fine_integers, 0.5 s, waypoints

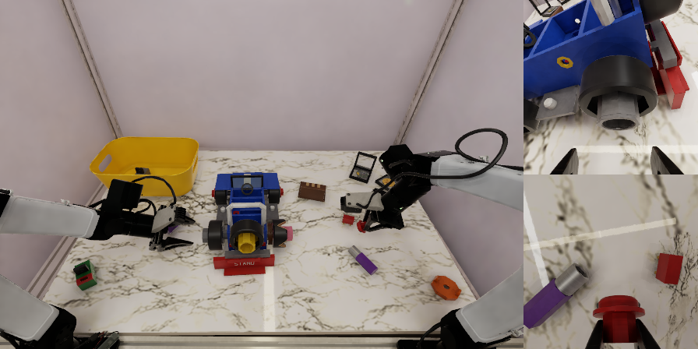R 288 -295 88, 13 28 -95, 98 -16 9, 21. L 268 191 75, 20 -85 -49, -96 -6 -29, 57. Camera -161 -1 647, 76 0 -65, 0 -100 1
28810,-29518,8826,-22552,-19479,-4337,2102,26771,19073,7484,15718,-17517,12142,5709

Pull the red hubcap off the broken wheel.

28395,-39429,9065,-24562,-22430,1460,0,26060,19395,7959,15406,-17590,12087,5794
